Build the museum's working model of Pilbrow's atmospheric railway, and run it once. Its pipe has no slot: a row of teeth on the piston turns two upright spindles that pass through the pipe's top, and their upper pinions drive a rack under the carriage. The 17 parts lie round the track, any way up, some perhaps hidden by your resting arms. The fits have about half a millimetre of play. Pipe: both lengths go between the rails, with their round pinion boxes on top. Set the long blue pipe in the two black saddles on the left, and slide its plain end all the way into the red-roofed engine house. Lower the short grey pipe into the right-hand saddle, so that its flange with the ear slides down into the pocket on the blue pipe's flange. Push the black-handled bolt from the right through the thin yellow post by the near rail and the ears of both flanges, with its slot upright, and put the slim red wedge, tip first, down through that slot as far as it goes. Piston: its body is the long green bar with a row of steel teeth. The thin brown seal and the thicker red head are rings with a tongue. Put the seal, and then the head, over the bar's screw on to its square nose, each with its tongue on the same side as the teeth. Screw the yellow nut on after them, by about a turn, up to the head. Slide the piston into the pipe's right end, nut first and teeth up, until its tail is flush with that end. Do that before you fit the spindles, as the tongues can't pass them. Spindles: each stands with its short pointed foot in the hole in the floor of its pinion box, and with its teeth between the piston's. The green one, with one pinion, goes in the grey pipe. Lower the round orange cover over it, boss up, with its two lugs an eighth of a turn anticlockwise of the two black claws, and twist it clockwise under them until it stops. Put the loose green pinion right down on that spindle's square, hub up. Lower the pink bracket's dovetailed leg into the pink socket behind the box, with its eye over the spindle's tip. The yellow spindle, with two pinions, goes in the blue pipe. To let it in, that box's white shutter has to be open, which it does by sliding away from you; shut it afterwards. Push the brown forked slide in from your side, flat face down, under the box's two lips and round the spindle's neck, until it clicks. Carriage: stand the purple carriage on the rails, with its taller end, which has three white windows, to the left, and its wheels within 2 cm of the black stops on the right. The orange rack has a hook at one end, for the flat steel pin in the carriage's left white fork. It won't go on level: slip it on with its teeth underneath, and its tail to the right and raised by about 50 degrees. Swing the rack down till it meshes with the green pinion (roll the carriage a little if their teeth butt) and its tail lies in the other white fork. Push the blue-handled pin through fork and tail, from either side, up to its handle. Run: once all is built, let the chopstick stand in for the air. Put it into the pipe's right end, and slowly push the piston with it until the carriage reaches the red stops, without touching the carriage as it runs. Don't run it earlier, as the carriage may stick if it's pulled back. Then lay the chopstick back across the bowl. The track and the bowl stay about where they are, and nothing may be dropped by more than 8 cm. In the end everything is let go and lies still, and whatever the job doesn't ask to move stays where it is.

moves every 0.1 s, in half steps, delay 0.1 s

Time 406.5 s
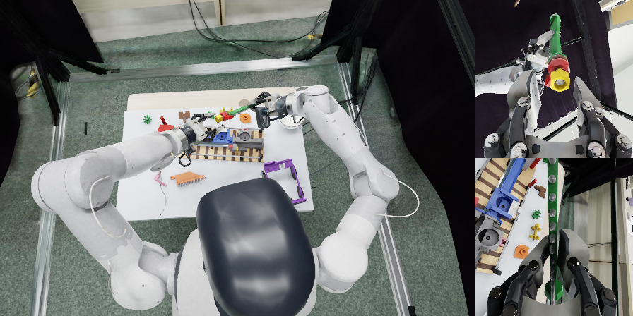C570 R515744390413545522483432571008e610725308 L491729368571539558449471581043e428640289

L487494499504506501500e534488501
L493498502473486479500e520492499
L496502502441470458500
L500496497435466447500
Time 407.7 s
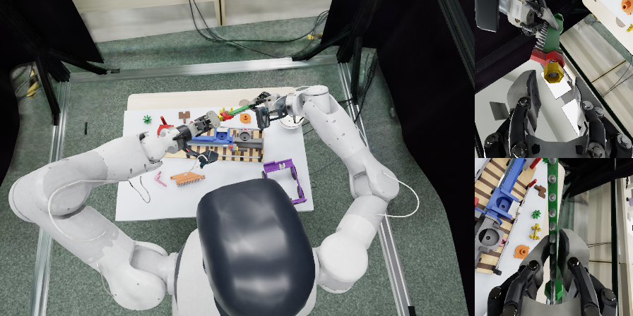C570 R515744390413545522483432571008e610725308 L488728368572539558452588501043e412646286

L504494498434468444500
L504494501436466446500
L503496500435466447500
L503496500435466447500
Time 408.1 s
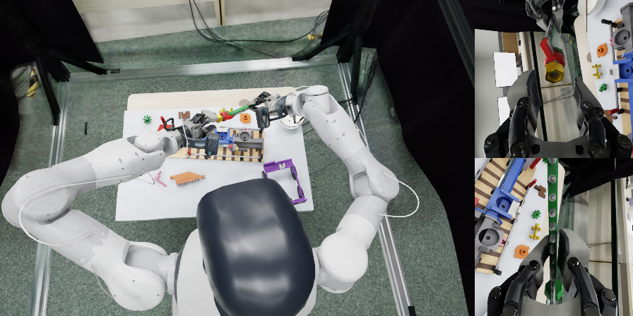C570 R515744390413545522483432571008e610725308 L489728367573539557496585448043e401655284

L501494501435464447500e458550493
L503496500435466447500e461552492
L503494500436466446500
L500496503437464447500
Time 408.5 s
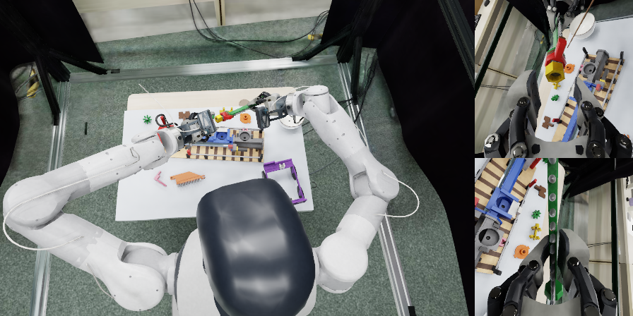C570 R515744390413545522483432571008e610725308 L489728367573539557541542419043e394664283

L499498501436464449500
L500500500435466447500
L500498500435466447500e480540496
L499498501436466449500e481542494
